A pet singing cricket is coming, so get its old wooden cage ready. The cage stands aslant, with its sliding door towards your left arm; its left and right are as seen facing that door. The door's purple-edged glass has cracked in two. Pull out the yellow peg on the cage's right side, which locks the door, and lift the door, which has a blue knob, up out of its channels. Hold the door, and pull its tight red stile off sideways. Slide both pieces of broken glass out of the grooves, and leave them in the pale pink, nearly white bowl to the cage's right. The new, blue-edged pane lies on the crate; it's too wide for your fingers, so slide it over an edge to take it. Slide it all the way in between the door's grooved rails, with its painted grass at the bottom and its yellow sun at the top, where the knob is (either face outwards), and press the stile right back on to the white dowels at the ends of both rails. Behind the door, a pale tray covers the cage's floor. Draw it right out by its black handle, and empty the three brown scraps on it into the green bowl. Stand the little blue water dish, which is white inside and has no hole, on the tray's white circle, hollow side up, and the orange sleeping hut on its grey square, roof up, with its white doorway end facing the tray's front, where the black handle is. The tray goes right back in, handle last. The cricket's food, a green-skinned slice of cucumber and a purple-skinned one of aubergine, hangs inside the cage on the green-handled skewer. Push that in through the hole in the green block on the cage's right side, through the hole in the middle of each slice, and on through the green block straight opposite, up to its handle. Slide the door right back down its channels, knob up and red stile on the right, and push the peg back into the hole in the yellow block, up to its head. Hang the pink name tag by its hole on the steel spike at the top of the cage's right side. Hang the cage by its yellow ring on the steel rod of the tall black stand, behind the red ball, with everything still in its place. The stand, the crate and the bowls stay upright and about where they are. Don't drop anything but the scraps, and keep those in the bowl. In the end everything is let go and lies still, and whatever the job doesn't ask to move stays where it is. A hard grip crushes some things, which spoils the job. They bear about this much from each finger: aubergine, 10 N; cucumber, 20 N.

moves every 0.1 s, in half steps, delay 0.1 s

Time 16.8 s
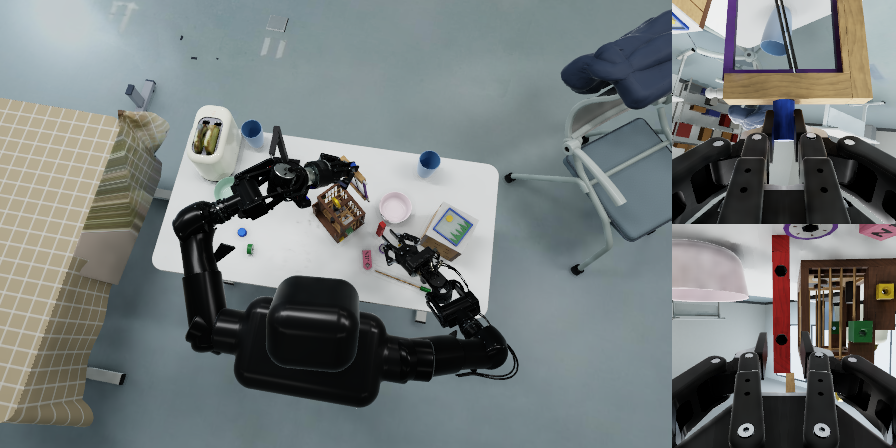C574 R542831334447534578417500444029e596770241 L514775369572556541441519578017e414739315

R478386519512500508500
R470394531512498506500
R460394548513496505500
R453400556513496505500
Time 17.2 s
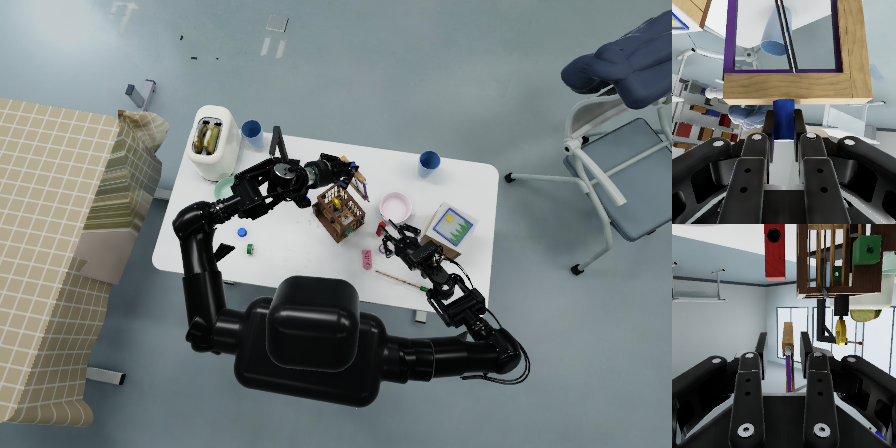C574 R535807341445525580418501443029e599765242 L514775369572556541441519578017e414739315

R447414563512496506500
R441428567511496504500
R453448556509498502500
R467466542506498501500
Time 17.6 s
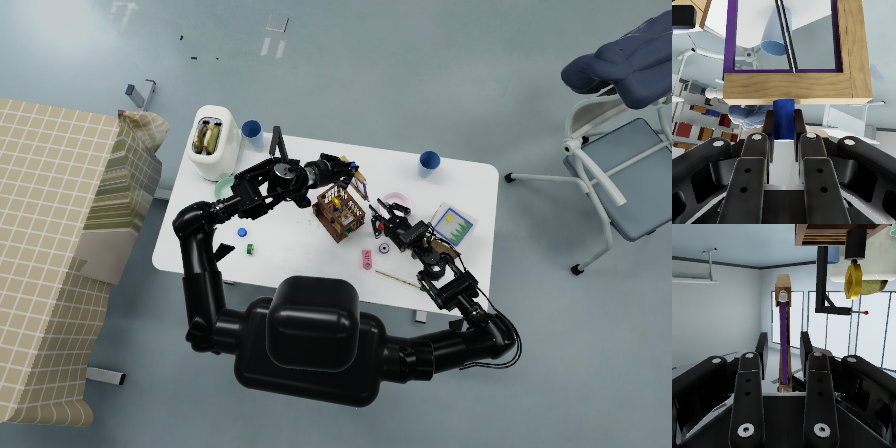C574 R526796351443519580419502441029e597766249 L514775369572556541441519578017e414739315

R485484524
R496492509
hold
hold
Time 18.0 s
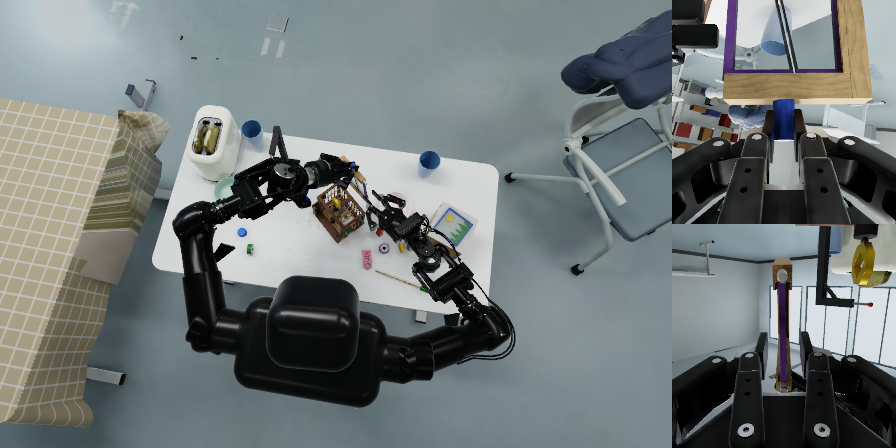C574 R524794354442519580419503441029e595768254 L514775369572556541441519578017e414739315

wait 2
R489500517
R479504534500500498500
R475504534
R478504528
R486504518
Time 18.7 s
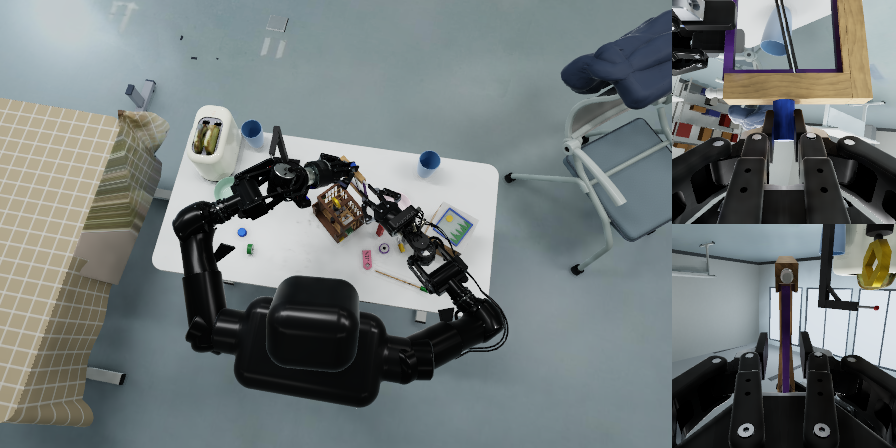C574 R520795361443519580419504441029e592770258 L514775369572556541441519578017e414739315

R492504510
R497504503500498500481
R498502498500498500481
R498500498500500500478
